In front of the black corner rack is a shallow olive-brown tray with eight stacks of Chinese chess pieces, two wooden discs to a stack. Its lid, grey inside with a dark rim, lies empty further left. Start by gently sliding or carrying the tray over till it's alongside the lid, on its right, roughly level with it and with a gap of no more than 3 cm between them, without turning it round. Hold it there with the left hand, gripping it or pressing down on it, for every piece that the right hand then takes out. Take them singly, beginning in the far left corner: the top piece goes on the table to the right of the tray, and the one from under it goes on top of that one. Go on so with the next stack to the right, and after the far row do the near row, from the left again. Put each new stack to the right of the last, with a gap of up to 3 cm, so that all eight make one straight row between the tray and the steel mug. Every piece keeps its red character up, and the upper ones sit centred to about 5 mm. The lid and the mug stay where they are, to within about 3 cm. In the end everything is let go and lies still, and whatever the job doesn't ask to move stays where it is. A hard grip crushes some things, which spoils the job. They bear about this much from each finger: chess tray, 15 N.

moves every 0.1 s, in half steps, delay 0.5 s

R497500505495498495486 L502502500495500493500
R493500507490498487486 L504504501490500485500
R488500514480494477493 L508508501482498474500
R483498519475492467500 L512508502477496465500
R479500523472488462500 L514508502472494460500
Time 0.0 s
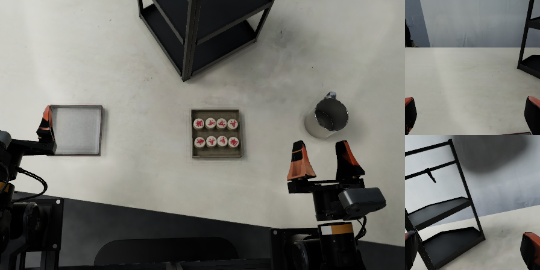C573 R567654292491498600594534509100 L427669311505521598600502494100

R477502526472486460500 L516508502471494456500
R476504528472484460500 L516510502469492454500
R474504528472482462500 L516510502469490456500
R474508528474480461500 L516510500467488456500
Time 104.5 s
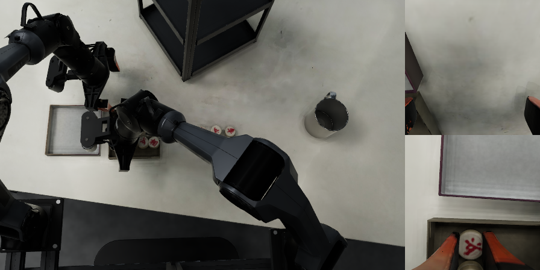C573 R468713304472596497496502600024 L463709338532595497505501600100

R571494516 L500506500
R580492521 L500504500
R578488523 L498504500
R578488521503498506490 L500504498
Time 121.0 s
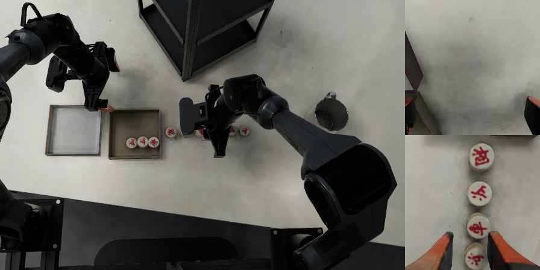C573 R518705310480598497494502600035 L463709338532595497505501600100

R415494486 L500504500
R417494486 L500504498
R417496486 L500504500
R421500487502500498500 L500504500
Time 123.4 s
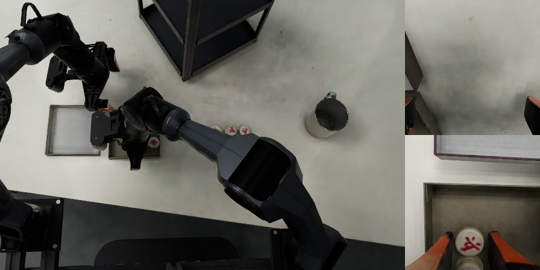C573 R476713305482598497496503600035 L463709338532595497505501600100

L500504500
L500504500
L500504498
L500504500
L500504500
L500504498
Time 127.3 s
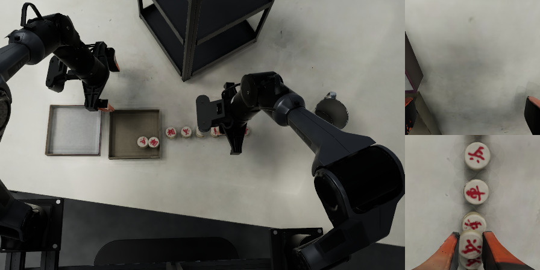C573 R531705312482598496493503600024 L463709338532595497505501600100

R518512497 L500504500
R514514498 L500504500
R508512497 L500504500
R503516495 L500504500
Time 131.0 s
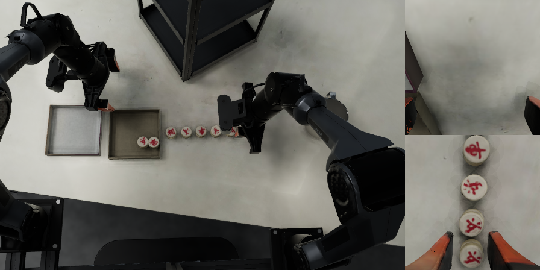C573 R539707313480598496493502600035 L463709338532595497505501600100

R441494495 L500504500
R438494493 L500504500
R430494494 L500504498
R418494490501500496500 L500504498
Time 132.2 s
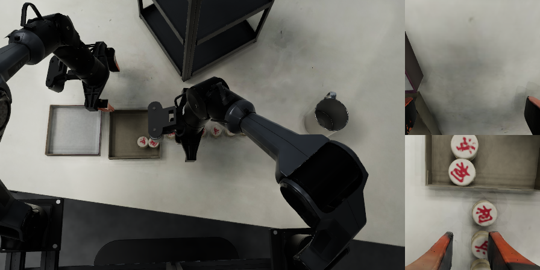C573 R503706308482598497495502600035 L463709338532595497505501600100

R448498491 L500504500
R458496492 L500504498
R473494496 L500504500
R479496497 L500504500
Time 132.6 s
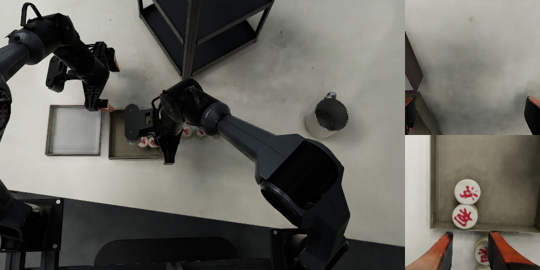C573 R492706306483598497495502600035 L463709338532595497505501600100

R482498499 L500504500
R484498500 L500504498
R490500499 L500504500
R494504501 L500504500
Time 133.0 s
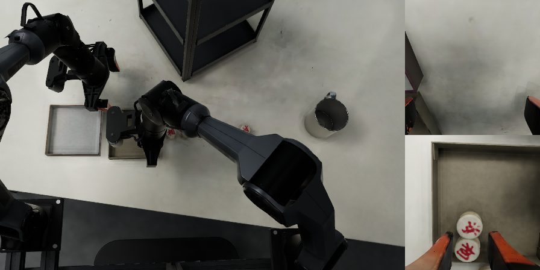C573 R485707305484599496496503600035 L463709338532595497505501600100

R496506501 L500504500
R496508501 L500504500
R496508501 L500504500
R496506501 L500504500
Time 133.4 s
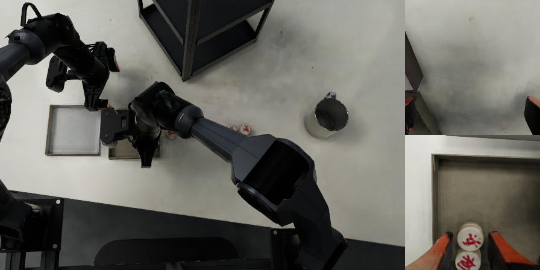C573 R482708305484599496496503600035 L463709338532595497505501600100

L500504500
L500504498
R496498501 L500504500
L500504500
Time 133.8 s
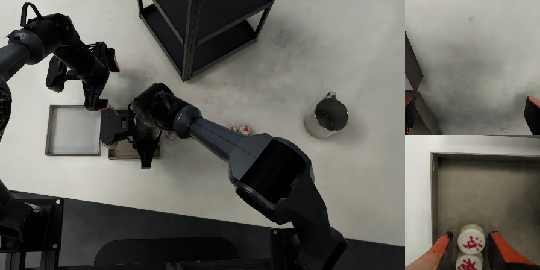C573 R482709304485599496496504600035 L463709338532595497505501600100

L500504500
L500504500
L500504500
L500504500
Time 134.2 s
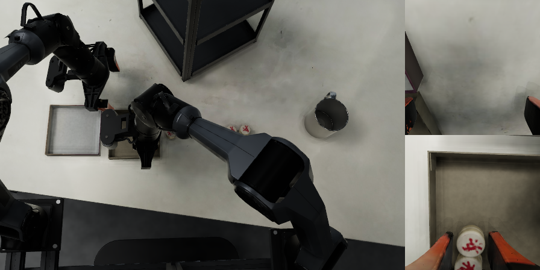C573 R482711305485599496496504600035 L463709338532595497505501600100

L500504500
L500504500
L500504500
L500504498
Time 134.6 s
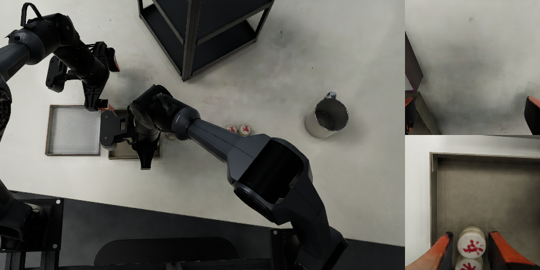C573 R482711304485599496495503600035 L463709338532595497505501600100

R500498500502500500481 L500504500
R500498500502500500481 L500504500
R500498500500500500490 L500504500
R500498500500500500493 L500504500
R500498500500500500493 L500504500
R500498500500500500493 L500504500
R498482500 L500504500
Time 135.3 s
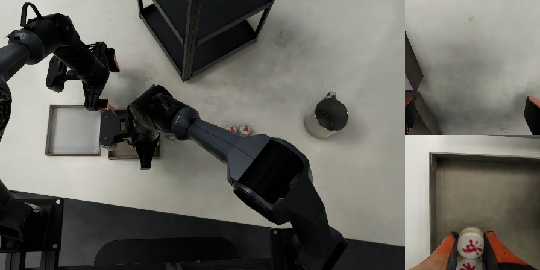C573 R482711304485599497495502600025 L463709338532595497505501600100

R496468501 L500504500
R496462501 L500504500
R500460498 L500504500
R524476500 L500504500
R549492503 L500504498
R576502507 L500504500
R589504513 L500504500
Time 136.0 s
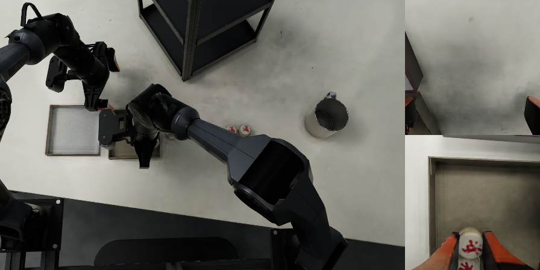C573 R481709305485599498495502600024 L463709338532595497505501600100

R587502515 L500504500
R585500516 L500504500
R583500512 L500504500
R583500512500498502490 L500504498
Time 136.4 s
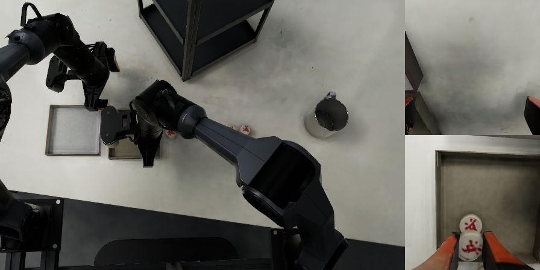C573 R485705305485599497495502600024 L463709338532595497505501600100

R583498512 L500504500
R585498512 L500504500
R584500510 L500504500
R584500510 L500504498
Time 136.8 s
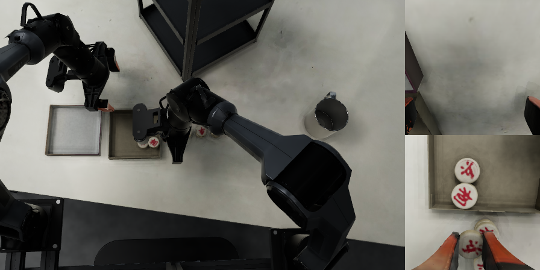C573 R501705307486599497495502600024 L463709338532595497505501600100

R584500510499498504490 L500504500
R582500510 L500504500
R582500510 L500504500
R584500510 L500504500
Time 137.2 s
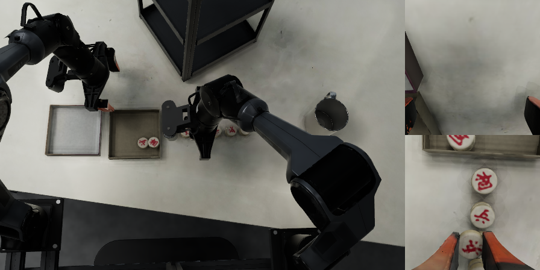C573 R515705309486599497494502600024 L463709338532595497505501600100

R584502510 L500504500
R584504508 L500504498
R578508505 L500504500
R569508502498498502490 L500504500
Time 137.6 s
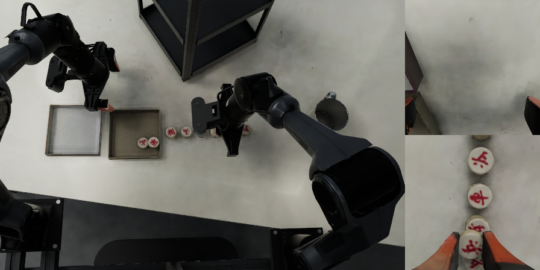C573 R528705311485599497494502600024 L463709338532595497505501600100

R555508502 L500504500
R536516501 L500504500
R522524497 L500504498
R511530494 L500504500
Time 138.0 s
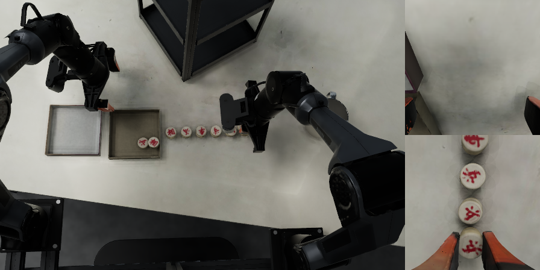C573 R544705314484599497494502600024 L463709338532595497505501600100

R507530495 L500504500
R505524495 L500504500
R503522493 L500504500
R501524494 L500504500
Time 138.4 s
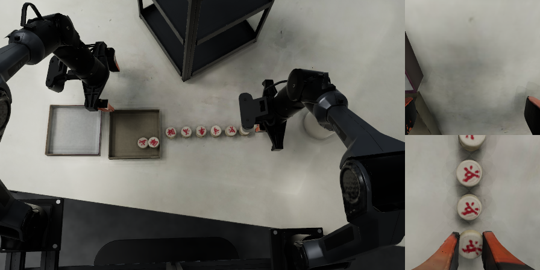C573 R552706315484599497492501600024 L463709338532595497505501600100

R501526492 L500504500
R501526492 L500504500
R501520492 L500504500
R501514494 L500504500
